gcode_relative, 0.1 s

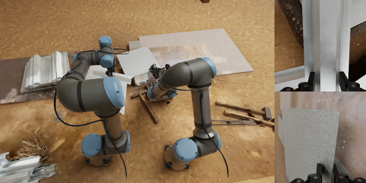R 685 -81 57, 68 45 -57, -48 -31 -82, 18. L 536 217 163, 0 0 -100, 97 -23 0, 42. Camera -198 -10 1074, 54 3 -84, 5 -100 0

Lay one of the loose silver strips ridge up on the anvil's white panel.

T1 G91 G1 X0.4 Y0.3 Z0.1 A-0.1 B0.0 C-0.2 S0.3
T2 G91 G1 X-0.4 Y-0.2 Z-0.2 A0.0 B0.0 C0.0 S1.7
